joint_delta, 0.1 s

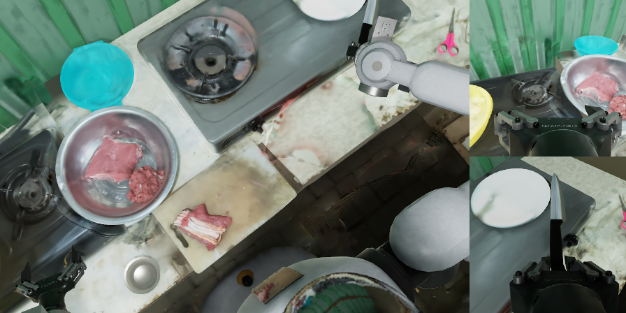R joints -5 -1 -48 118 135 -3 70, 404 -542 322, 36 -44 -82, -77 -64 0, 24. L joints 115 -43 -60 -126 -50 33 3, 427 350 304, 80 -19 -57, -25 -97 -2, 102. Camera 120 57 1386, 22 -16 -96, -58 -81 0

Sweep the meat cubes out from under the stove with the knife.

R469360458597467503404476
